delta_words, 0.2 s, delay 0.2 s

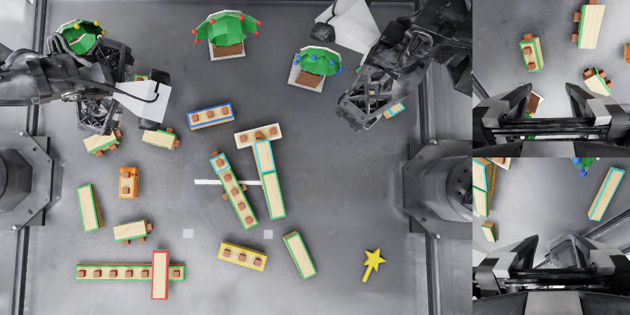R 219 530 134, 9 98 -17, 72 5 69, 51. L -210 610 176, -2 98 19, -26 18 -95, 52. Camera 712, 1 100 9, 100 -1 0

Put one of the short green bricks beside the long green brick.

R right 31 down 37 away 35 tipaway 3 cw 5 tipleft 2 open 1 L right 12 down 11 away 33 tipnear 8 ccw 5 tipright 1 open 1
